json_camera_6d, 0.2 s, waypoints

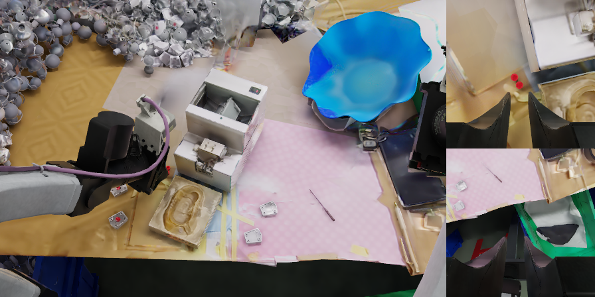R 254 19 565, 12 8 99, 96 23 -13, 19. L -125 43 882, 48 -17 86, 80 48 -36, 20. Camera 802, 0 -54 -84
{"right": {"position": [0.254, 0.019, 0.565], "rotation": [0.236, -0.971, 0.045, 0.964, 0.228, -0.133], "gripper": 0.019}, "left": {"position": [-0.125, 0.043, 0.882], "rotation": [0.355, -0.860, -0.367, 0.799, 0.482, -0.358], "gripper": 0.020}}

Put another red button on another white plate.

{"right": {"position": [0.254, 0.019, 0.564], "rotation": [0.233, -0.971, 0.043, 0.965, 0.225, -0.137], "gripper": 0.020}, "left": {"position": [-0.123, 0.041, 0.883], "rotation": [0.349, -0.859, -0.374, 0.806, 0.479, -0.348], "gripper": 0.020}}
